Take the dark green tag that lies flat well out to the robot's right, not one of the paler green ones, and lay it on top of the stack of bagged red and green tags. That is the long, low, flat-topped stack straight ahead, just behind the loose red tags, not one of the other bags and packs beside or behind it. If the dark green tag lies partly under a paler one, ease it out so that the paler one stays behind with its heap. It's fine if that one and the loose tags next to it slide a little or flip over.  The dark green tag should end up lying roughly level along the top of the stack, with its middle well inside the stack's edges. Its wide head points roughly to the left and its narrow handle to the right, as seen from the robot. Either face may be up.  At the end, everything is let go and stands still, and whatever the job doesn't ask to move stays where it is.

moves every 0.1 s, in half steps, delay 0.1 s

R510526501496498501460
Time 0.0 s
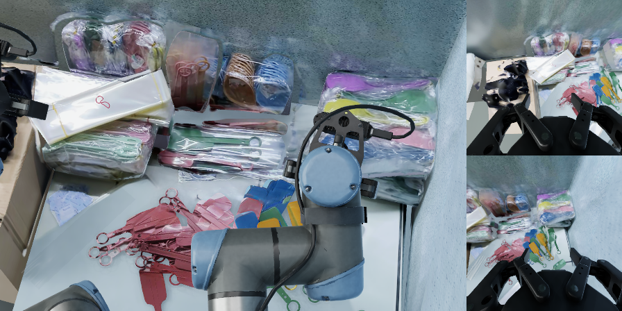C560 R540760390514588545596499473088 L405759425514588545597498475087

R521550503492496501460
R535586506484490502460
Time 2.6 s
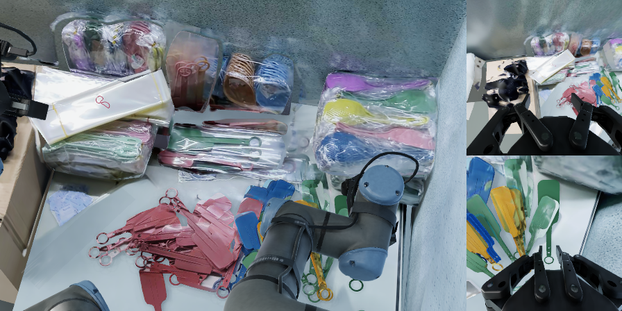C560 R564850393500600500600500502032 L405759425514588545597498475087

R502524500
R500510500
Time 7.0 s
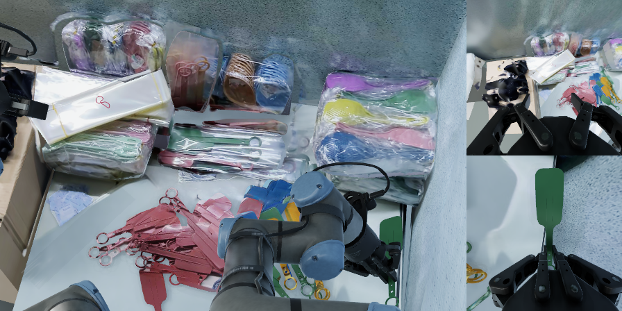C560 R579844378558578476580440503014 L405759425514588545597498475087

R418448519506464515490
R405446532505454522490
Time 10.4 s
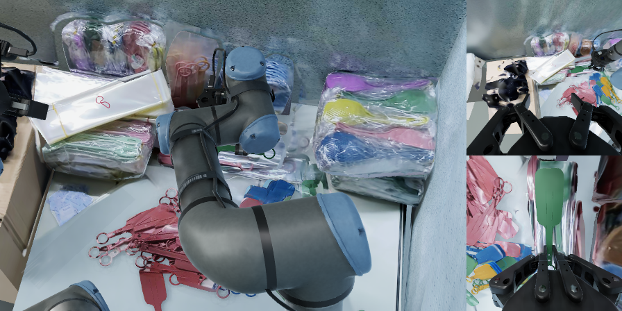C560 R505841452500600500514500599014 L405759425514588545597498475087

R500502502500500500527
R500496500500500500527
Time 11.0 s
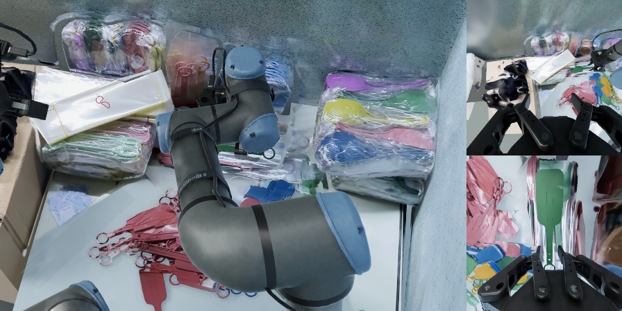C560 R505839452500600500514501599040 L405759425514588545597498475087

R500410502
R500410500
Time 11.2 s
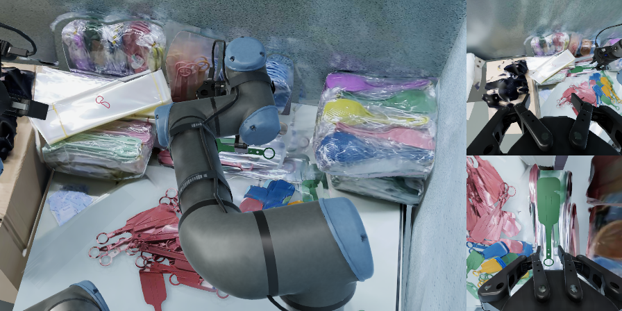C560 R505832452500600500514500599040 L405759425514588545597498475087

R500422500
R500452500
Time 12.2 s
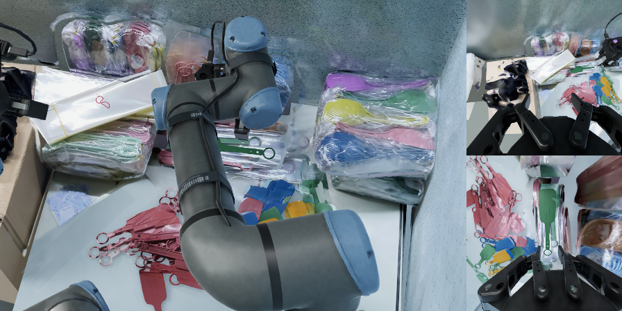C560 R505820452500600500514500599040 L405759425514588545597498475087

hold
hold
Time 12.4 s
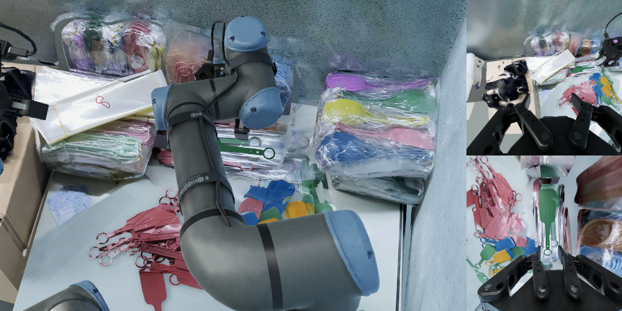C560 R505820452500600500514500599040 L405759425514588545597498475087

hold
hold
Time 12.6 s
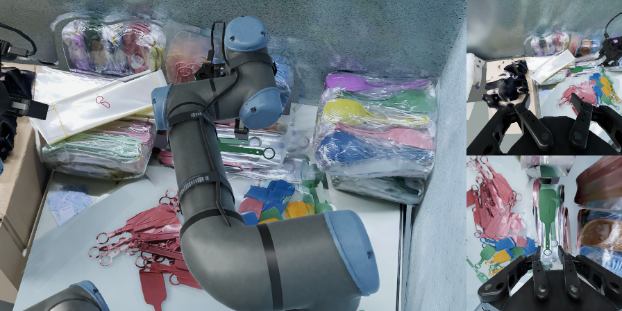C560 R505820452500600500514500599040 L405759425514588545597498475087

hold
hold
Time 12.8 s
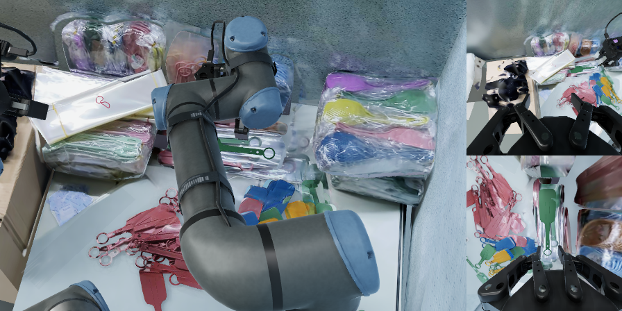C560 R505820452500600500514500599040 L405759425514588545597498475087

done
